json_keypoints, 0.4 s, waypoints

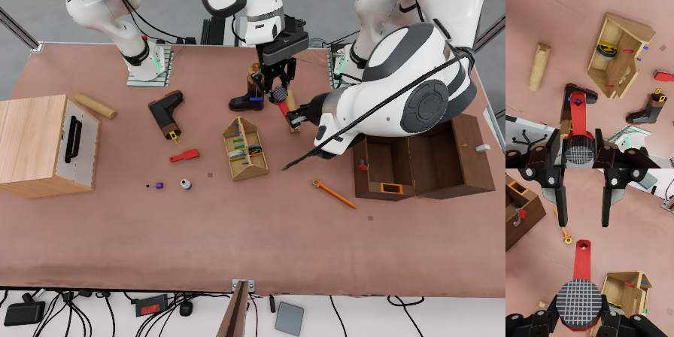R 403 103 364, 42 24 -88, 52 -85 2, 48. L 484 150 402, -50 -32 -81, 52 -85 2, 42. Camera 836 32 936, -32 -1 -95, -2 100 0
{"right": {"points": [352.6, 75.0, 468.8, 385.3, 132.3, 363.0, 420.7, 74.3, 364.4]}, "left": {"points": [543.1, 187.8, 498.5, 499.7, 123.0, 402.1, 467.4, 176.4, 401.0]}}

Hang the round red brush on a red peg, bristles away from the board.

{"right": {"points": [350.9, 70.4, 470.8, 394.3, 110.4, 365.4, 409.2, 86.0, 366.1]}, "left": {"points": [543.1, 187.8, 498.6, 499.8, 123.2, 402.1, 467.7, 176.1, 401.0]}}
